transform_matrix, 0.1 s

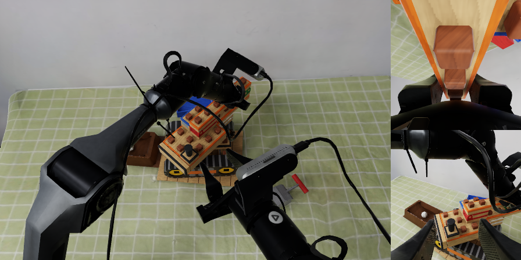R 227 -16 271, 84 47 -28, 49 -87 1, 45. L 479 -67 149, 45 -46 -77, 70 71 -2, 31. Camera 13 -3 711, 54 5 -84, 1 -100 -5
right matrix: 0.234 0.490 0.840 0.227 0.146 -0.871 0.469 -0.016 0.961 0.013 -0.275 0.271; gripper: 0.045
left matrix: -0.556 0.699 0.450 0.479 0.527 0.715 -0.460 -0.067 -0.643 -0.018 -0.766 0.149; gripper: 0.031

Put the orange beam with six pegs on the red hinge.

right matrix: 0.235 0.492 0.839 0.227 0.148 -0.871 0.469 -0.016 0.961 0.014 -0.277 0.270
left matrix: -0.557 0.696 0.453 0.476 0.523 0.718 -0.459 -0.065 -0.644 -0.019 -0.764 0.166; gripper: 0.027
